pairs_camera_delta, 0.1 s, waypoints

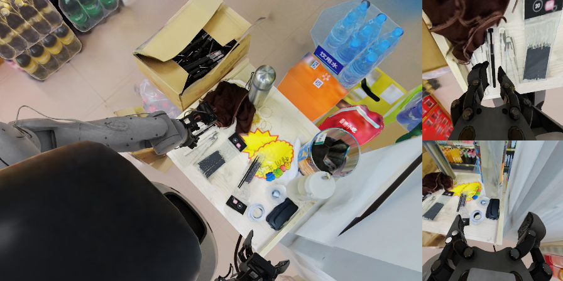R 172 297 909, 60 -70 40, 78 61 -11, 121. L -56 -17 1071, 31 1 95, 51 84 -17, 17. Camera 1083, -1 -19 -98

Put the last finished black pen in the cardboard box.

L: position x=+0 y=+1 z=+7 rotation rx=+0.5 ry=+0.4 rz=+0.1 grip=-1
